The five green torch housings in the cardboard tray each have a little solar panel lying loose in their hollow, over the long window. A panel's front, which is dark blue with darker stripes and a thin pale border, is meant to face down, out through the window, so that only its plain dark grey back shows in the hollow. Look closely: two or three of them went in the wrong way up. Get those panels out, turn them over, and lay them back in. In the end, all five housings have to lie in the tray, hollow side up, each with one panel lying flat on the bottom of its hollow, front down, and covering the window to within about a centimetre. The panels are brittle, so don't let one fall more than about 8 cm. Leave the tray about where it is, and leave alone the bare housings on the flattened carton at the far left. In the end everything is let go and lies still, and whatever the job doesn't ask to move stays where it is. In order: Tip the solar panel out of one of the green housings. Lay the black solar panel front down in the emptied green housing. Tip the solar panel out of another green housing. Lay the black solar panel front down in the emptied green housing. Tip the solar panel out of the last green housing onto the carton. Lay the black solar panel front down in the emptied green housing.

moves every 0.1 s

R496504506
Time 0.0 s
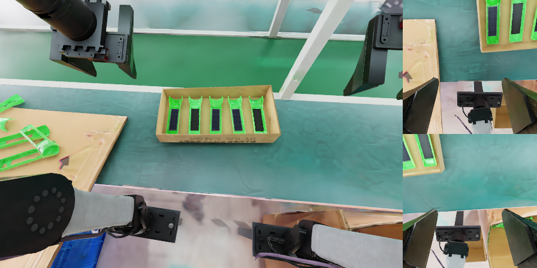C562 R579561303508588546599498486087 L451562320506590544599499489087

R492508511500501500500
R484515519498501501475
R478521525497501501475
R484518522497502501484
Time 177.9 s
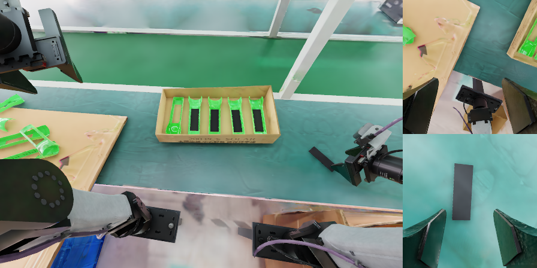C562 R603626292464567564576481563064 L422562312487590543595499530087

R502497493500503504500
R503493494501503502500
R503493494501503502500
R502495495501503503500
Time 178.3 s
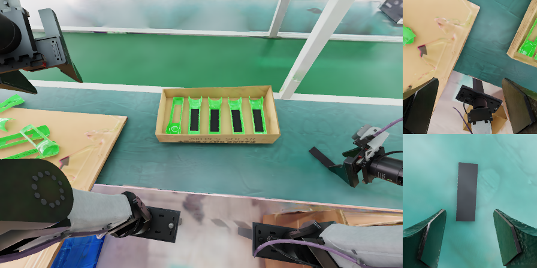C562 R602628292461567563577485563064 L422562312487590543595499530087

R501497494501503504500
R501496494501503504500
R502493495501503502500
R502490496502503501500
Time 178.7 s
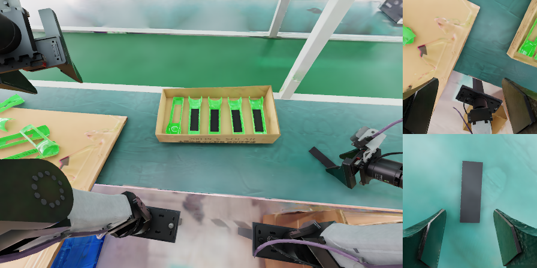C562 R602630291459567562577489563064 L422562312487590543595499530087

R503489496502503500500
R503489497502503500500
R503489496502503500500
R503489496502503500500
R503489497502502500500
R502490499
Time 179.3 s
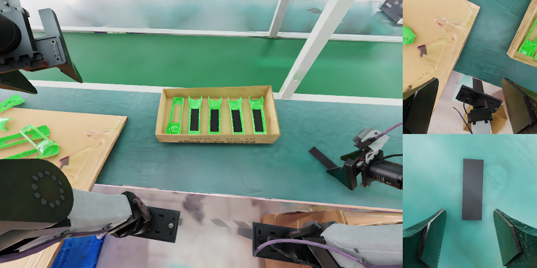C562 R602629290459566563579491561064 L422562312487590543595499530087

R502491501
R503492502502500498500
R503495501
R502498501
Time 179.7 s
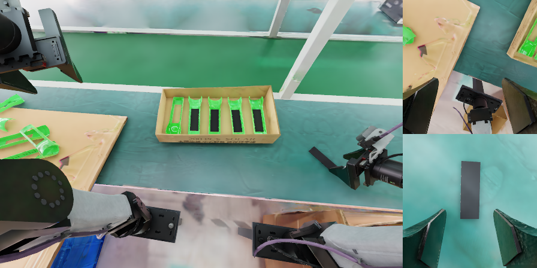C562 R602627290460566564579489560064 L422562312487590543595499530087

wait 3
R503502501
R505504502499501501500
R507506503
R507509504498502503500
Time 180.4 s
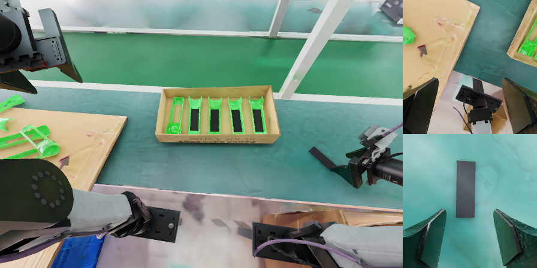C562 R604626291462566565579487560064 L422562312487590543595499530087

R506512503498502505500
R504514502497502505500
R502512501497502505500
R501510500498502504500
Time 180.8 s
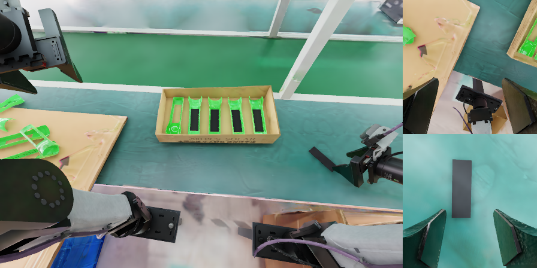C562 R605627292461566565579487560064 L422562312487590543595499530087

R501510500498502504500
R500511500498502504500
R499511499498502504500
R500509500498502503500
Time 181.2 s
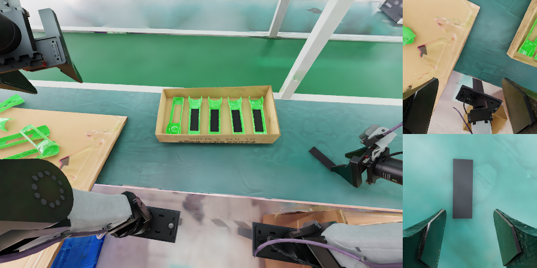C562 R605628291460565564579490560064 L422562312487590543595499530087

R501505500
R501503500
hold
hold
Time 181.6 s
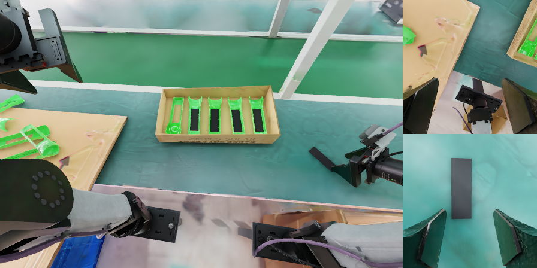C562 R606629292460565564580491559064 L422562312487590543595499530087

hold
hold
hold
R498501499
R498501499
R498501499
hold
R498501499
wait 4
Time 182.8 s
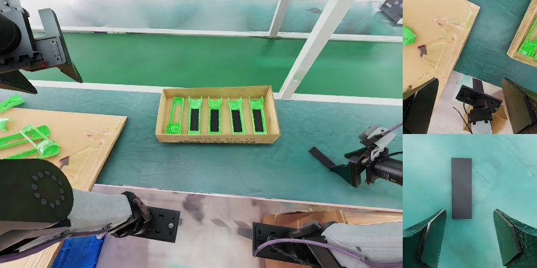C562 R605629292460565564580491559064 L422562312487590543595499530087

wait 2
R499503499499500501500
R498506499499499503500
R498506499499500503500
R498507499498499503500
R498505499499499502500
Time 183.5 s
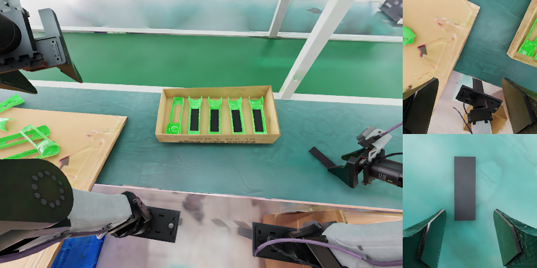C562 R604632291458565563581495559064 L422562312487590543595499530087

R498504499
R498505499499499502500
R498506499499499503500
R498506499499500503500
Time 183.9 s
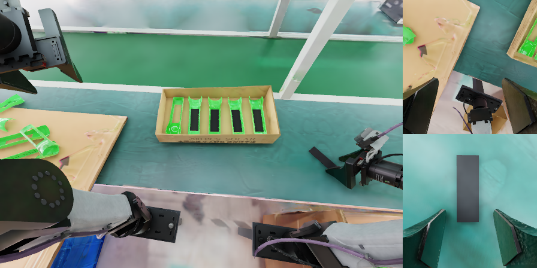C562 R604634291456565562581498559064 L422562312487590543595499530087

R498506499499500503500
R498505499499499502500
R498505499
R500500500500500500500
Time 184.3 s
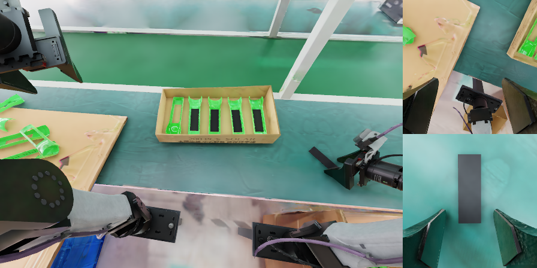C562 R603634291455564562581499559064 L422562312487590543595499530087

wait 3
R500500500500500500494
R500500500500500500494
R500500500500500500488
R500500500500500500488
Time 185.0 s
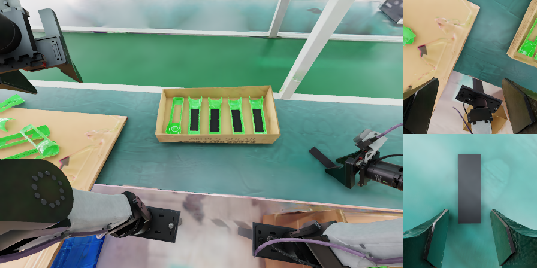C562 R603634291455564562581499559053 L422562312487590543595499530087

R500500500500500500488
R500500500500500500488
R500500500500500500488
R500500500500500500488
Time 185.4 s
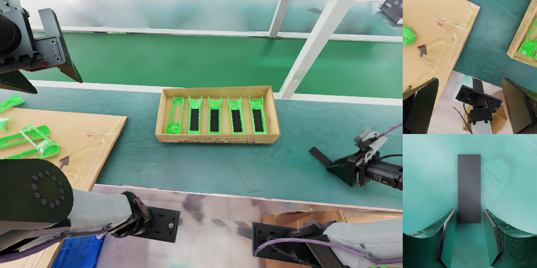C562 R603634291455564562581499559035 L422562312487590543595499530087

R500500500500500500488
R500500500500500500488
R500500500500500500488
R500500500500500500494
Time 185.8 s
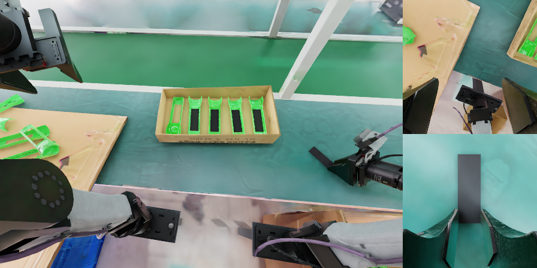C562 R603634291455564562581499559030 L422562312487590543595499530087

R500500500500500500494
R500500500500500500494
R500500500500500500504
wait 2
R502492501501500497500
R504484502503500494500
R508470504506500488500
R513456506508501483500
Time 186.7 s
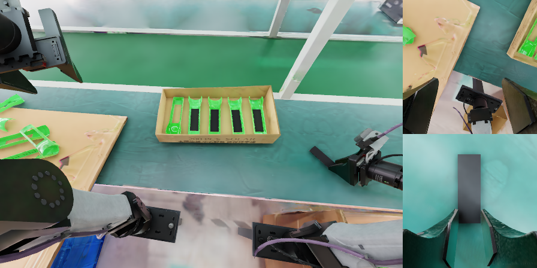C562 R604631291458565563581495559030 L422562312487590543595499530087

R510447509508503483500
R504448511507506486500
R488453513504509492500
R475455517502511497500
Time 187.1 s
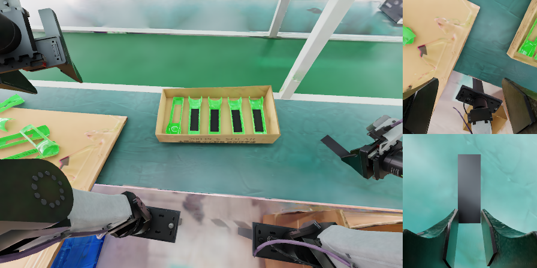C562 R603617294469565570582481554030 L422562312487590543595499530087

R467458519500513501500
R468461518499515502500
R469466517499517503500
R470469516499518503500
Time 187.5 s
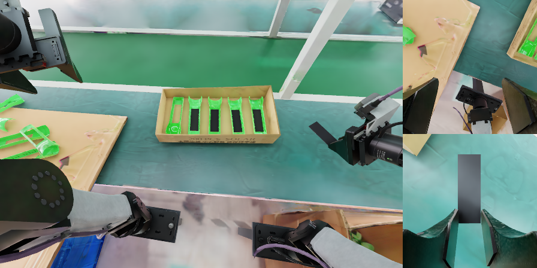C562 R590607299472565571586485548030 L422562312487590543595499530087

R472471517500519503500
R475472518500520502500
R487477515501518501500
R487478515502518500500
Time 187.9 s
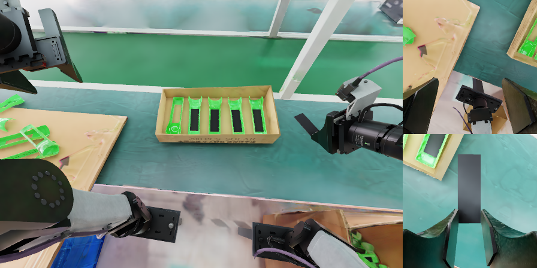C562 R576601303476567571592494538030 L422562312487590543595499530087

R484478517503519500500
R486478516504516498500
R484476518506517499500
R483477520506520500500
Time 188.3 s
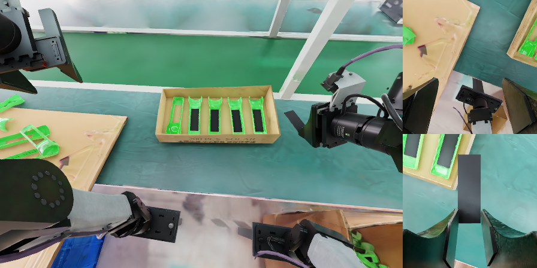C562 R566599305480569569596499529030 L422562312487590543595499530087

R483477521507518500500
R480477522508519500500
R480477523509520501500
R479476525510520501500
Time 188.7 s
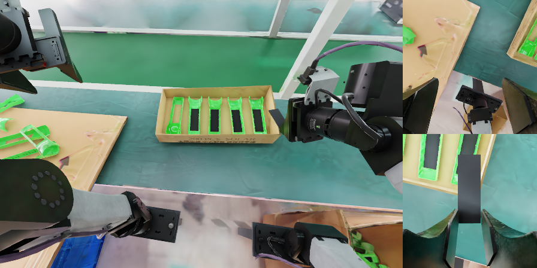C562 R554600307483571568598503521030 L422562312487590543595499530087

R476476527510519502500
R476477529510519502500
R472476532510518503500
R483470531513516502500
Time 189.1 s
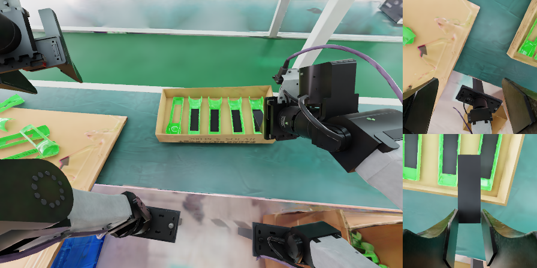C562 R542602309487575565599505513030 L422562312487590543595499530087

R482467533513515502500
R477468534513513502500
R467471535511512503500
R476473530511510503500
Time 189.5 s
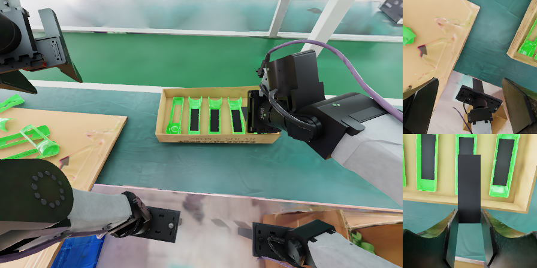C562 R532602313490576565599507508030 L422562312487590543595499530087

R476473530511511503500
R472473531510511503500
R464474533509510503500
R474476527509508502500
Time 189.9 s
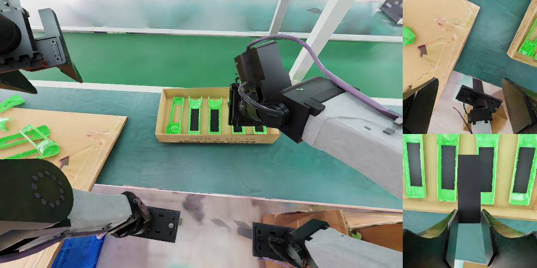C562 R521601317491576564600509504030 L422562312487590543595499530087

R477479525508509501500
R474479525506509501500
R464480529505508501500
R460482528504507501500
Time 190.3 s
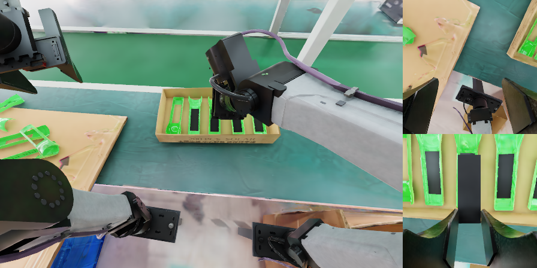C562 R510601322492578562600510501030 L422562312487590543595499530087

R462484526504507501500
R464485525503507501500
R463486525503507500500
R462487525503507500500
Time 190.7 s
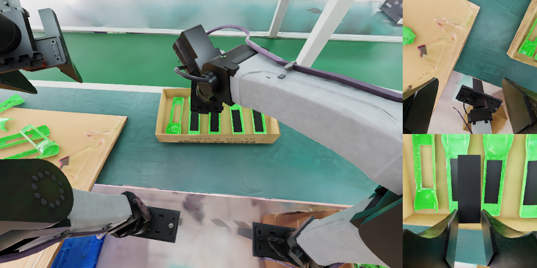C562 R499602326492580559599511499030 L422562312487590543595499530087

R463489524503507499500
R464494523502507499500
R466499523502506498500
R470501521502506497500
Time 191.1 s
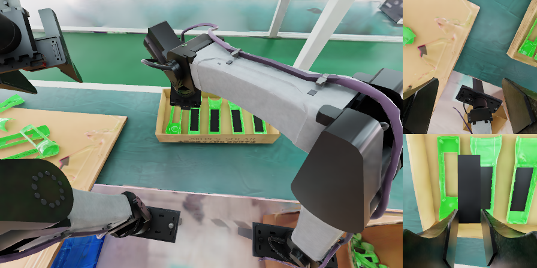C562 R483605332493583555599511497030 L422562312487590543595499530087

R477507517502505496500
R484509513503504495500
R490506511504504495500
R493504512505503495500
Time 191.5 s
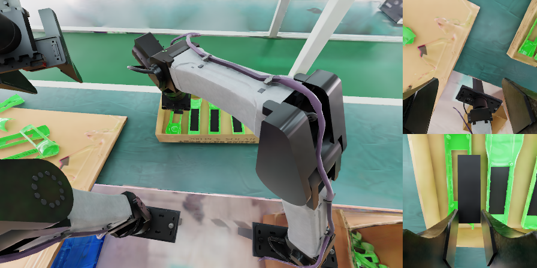C562 R478612333496586551600507496030 L422562312487590543595499530087

R493501513505503496500
R494499513506503497500
R495498513506503497500
R496497512506503497500
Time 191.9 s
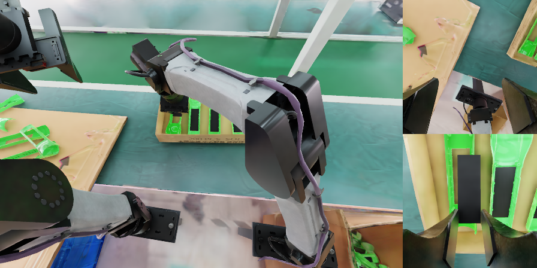C562 R476616333498587549600505496030 L422562312487590543595499530087

R495496513507503497500
R494496513507503497500
R494497512507502497500
R495497512506502498500
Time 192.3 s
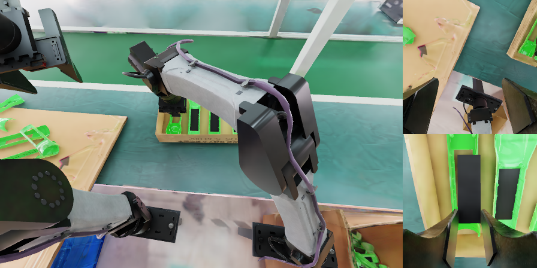C562 R475617334499587549600504495030 L422562312487590543595499530087

R497496511506502498500
R497496511506502498500
R497496511506502498500
R497496511506502498500
